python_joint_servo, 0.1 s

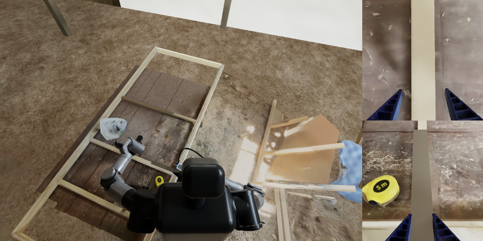R joints -23 -31 54 -121 -28 49 -90, 278 100 99, 31 75 -58, 92 -38 0, 28. L joints -39 55 -40 -75 38 77 -5, 430 454 29, 18 42 -89, 92 -38 0, 56. Camera -121 44 1366, 54 0 -84, -1 -100 -1
right.servo_j([-0.405, -0.542, 0.938, -2.115, -0.483, 0.860, -1.563])
right.gripper.move(0.028)
left.servo_j([-0.680, 0.966, -0.690, -1.317, 0.666, 1.345, -0.093])
left.gripper.move(0.056)

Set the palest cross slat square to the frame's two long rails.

right.servo_j([-0.406, -0.506, 0.972, -1.990, -0.477, 0.767, -1.602])
right.gripper.move(0.000)
left.servo_j([-0.675, 0.997, -0.680, -1.404, 0.680, 1.404, -0.123])
